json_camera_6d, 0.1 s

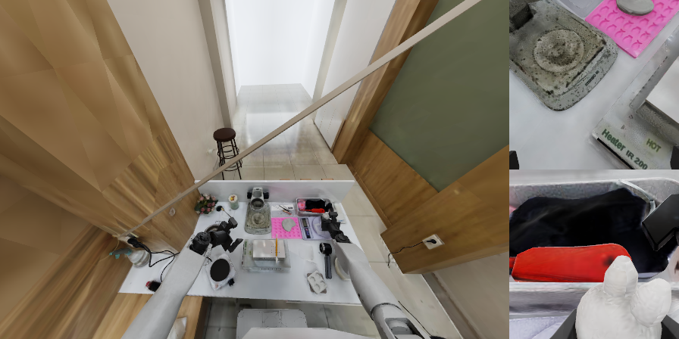R 470 320 952, 4 -34 94, 100 -2 -5, 39. L -96 332 735, 57 18 80, 63 52 -57, 89. Base. Camera 978, -4 -71 -70
{"right": {"position": [0.470, 0.320, 0.952], "rotation": [-0.036, -0.942, -0.335, 0.999, -0.021, -0.050], "gripper": 0.039}, "left": {"position": [-0.096, 0.332, 0.735], "rotation": [0.524, -0.831, -0.187, 0.629, 0.525, -0.574], "gripper": 0.089}, "base": [0.000, 0.000, 0.000]}

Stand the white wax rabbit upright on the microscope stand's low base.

{"right": {"position": [0.463, 0.313, 0.945], "rotation": [-0.035, -0.945, -0.324, 0.999, -0.023, -0.039], "gripper": 0.033}, "left": {"position": [-0.096, 0.332, 0.735], "rotation": [0.524, -0.831, -0.186, 0.630, 0.525, -0.572], "gripper": 0.090}, "base": [0.000, 0.000, 0.000]}
